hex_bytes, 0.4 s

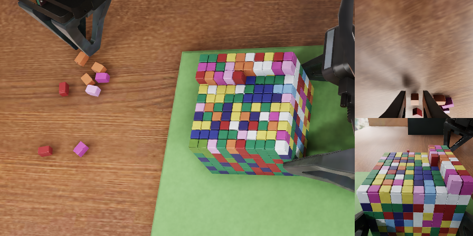R -151 670 336, -98 14 17, 17 0 99, 81. L -363 682 465, -18 95 -25, 82 0 -58, 17. Camera 698, -33 83 44, 93 37 0

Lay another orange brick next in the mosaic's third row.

8008008008008008002C68028118167FD7E0819D17
